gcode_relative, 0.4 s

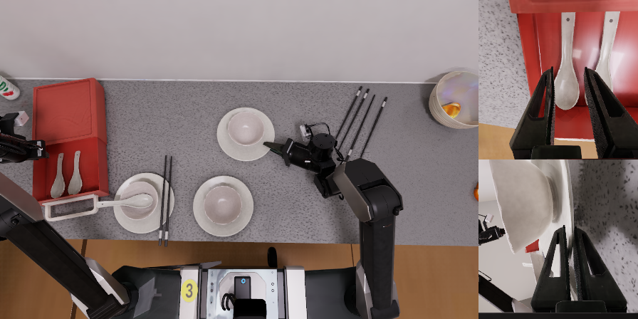R 434 -83 41, 44 85 -31, -14 -27 -95, 6. L 370 574 110, 11 7 -99, 19 -98 -5, 29. Camera 151 11 843, 28 0 -96, 1 -100 1

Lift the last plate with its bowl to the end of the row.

T1 G91 G1 X-34.2 Y-40.3 Z1.8 A0.4 B-0.3 C9.7 S0.0
T2 G91 G1 X1.6 Y1.4 Z-53.5 A-2.8 B4.5 C-0.8 S29.5
